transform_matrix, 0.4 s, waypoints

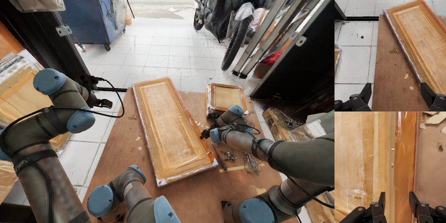R 436 -189 78, -10 45 -89, 38 -81 -45, 45. L 370 397 436, 49 0 -87, 2 -100 0, 87. Camera -60 40 954, 63 4 -77, 7 -100 0
right matrix: 0.919 0.380 -0.103 0.436 0.384 -0.809 0.446 -0.189 0.086 -0.449 -0.889 0.078; gripper: 0.045
left matrix: 0.874 0.016 0.486 0.370 0.016 -1.000 0.003 0.397 0.486 0.005 -0.874 0.436; gripper: 0.087

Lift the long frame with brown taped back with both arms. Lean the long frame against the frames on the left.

right matrix: 0.914 0.392 -0.106 0.472 0.381 -0.735 0.561 -0.169 0.142 -0.553 -0.821 0.074; gripper: 0.046
